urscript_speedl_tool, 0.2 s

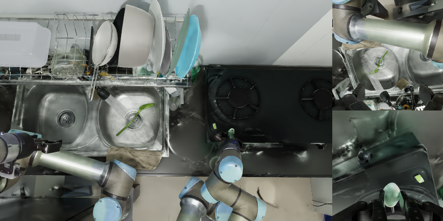R 302 1084 140, 24 84 49, -90 0 44, 27. L -381 837 90, 18 96 21, -97 13 22, 87. Camera 1295, 2 97 23, 100 -2 0

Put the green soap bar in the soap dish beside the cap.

speedl(in_tool([0.068, 0.276, -0.034, -0.08, -0.21, -0.08]), a=5) # right
rq_move(255) # right
speedl(in_tool([0.000, 0.000, 0.000, 0.00, 0.00, 0.00]), a=5) # left
rq_move(0) # left
